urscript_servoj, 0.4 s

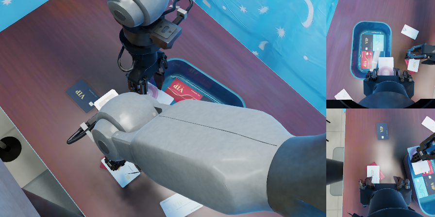R joints 34 68 -108 121 88 -36 17, 261 -19 71, 3 18 -98, 100 1 3, 77. L joints 133 77 -62 -101 -99 28 7, 372 41 108, -5 -19 -98, -96 -26 10, 53. Camera 174 -230 846, 24 29 -93, 76 -65 0
servoj([0.5996, 1.1791, -1.8928, 2.1097, 1.5309, -0.6362, 0.2927]) # right
rq_move(36) # right
servoj([2.3194, 1.3382, -1.0828, -1.7556, -1.7261, 0.4926, 0.1282]) # left
rq_move(105) # left

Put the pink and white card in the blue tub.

servoj([0.5414, 1.2557, -1.9405, 2.1162, 1.5999, -0.5628, 0.3881]) # right
rq_move(34) # right
servoj([2.3458, 1.4108, -1.1019, -1.6340, -1.6695, 0.4943, 0.2379]) # left
rq_move(135) # left
